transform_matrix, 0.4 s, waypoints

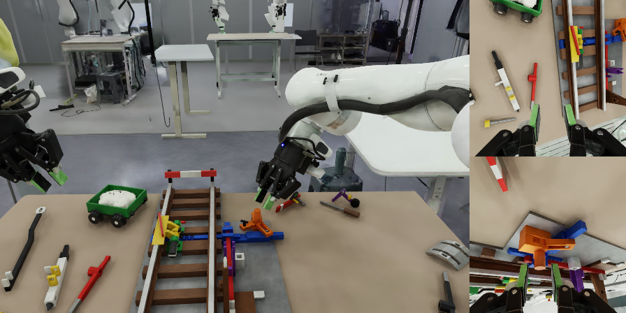R 626 -96 82, -33 48 -81, -83 -55 1, 28. L 451 314 240, 20 -40 -89, -1 -91 41, 31. Camera -108 -34 557, 90 1 -43, 1 -100 -1
right matrix: 0.446 -0.833 -0.326 0.626 -0.681 -0.553 0.481 -0.096 -0.581 0.007 -0.814 0.082; gripper: 0.028
left matrix: 0.980 -0.008 0.198 0.451 0.074 -0.913 -0.401 0.314 0.184 0.408 -0.894 0.240; gripper: 0.031

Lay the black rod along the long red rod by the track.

right matrix: 0.445 -0.830 -0.336 0.630 -0.678 -0.558 0.479 -0.101 -0.585 0.014 -0.811 0.092; gripper: 0.027
left matrix: 0.980 -0.006 0.198 0.451 0.076 -0.913 -0.402 0.314 0.183 0.409 -0.894 0.240
